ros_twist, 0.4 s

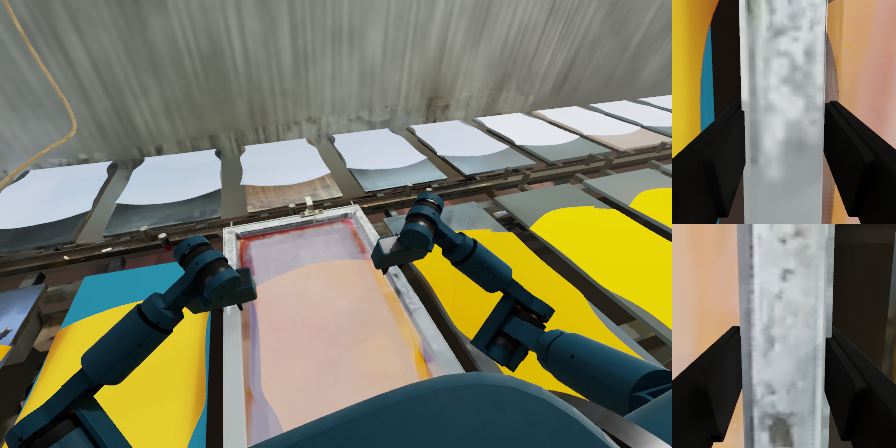R 523 -355 77, 31 -1 -95, -5 -100 0, 36. L 543 82 78, 31 -2 -95, -5 -100 0, 36. Base. Head -20 40. Camera 54 -19 698, 72 -26 -64, -34 -94 0

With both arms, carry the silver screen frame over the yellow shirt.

right_twist: {linear: {x: 0.009, y: -0.048, z: -0.008}, angular: {x: 0.00, y: 0.00, z: 0.00}}
right_gripper: {position: 0.000}
left_twist: {linear: {x: 0.008, y: -0.048, z: -0.007}, angular: {x: 0.00, y: 0.00, z: 0.00}}
left_gripper: {position: 0.000}
cmd_vel: {linear: {x: 0.000, y: 0.000}, angular: {z: 0.000}}
head: {pan: 0.00, tilt: 0.00}
